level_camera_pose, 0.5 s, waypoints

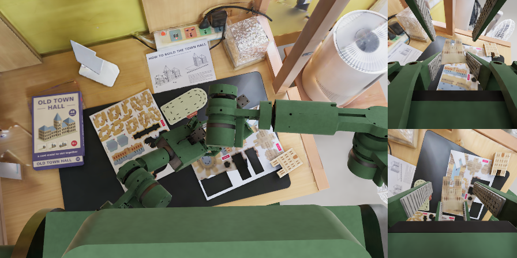R 110 1009 302, 16 98 14, 60 2 -80, 83. L 70 1020 271, 61 65 46, 60 0 -80, 51. Camera 1160, 0 97 26, 100 0 0
R528752325516598514560502420083 L517755318561565546560500420051

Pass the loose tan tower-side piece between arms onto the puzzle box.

R529750326516598514560502420085 L475770326543567560586492449044
